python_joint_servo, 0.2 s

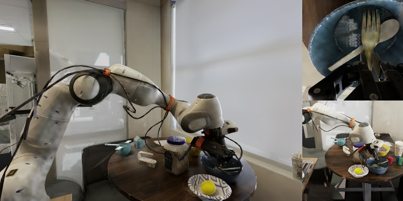R joints -3 23 -9 -98 18 141 -33, 738 -127 56, 38 7 -92, -19 98 -1, 17. Camera 154 -576 390, 44 90 -6, 90 -44 0
arm.servo_j([-0.054, 0.395, -0.163, -1.710, 0.306, 2.460, -0.572])
arm.gripper.move(0.017)

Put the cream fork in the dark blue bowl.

arm.servo_j([-0.053, 0.394, -0.163, -1.713, 0.307, 2.465, -0.572])
arm.gripper.move(0.000)
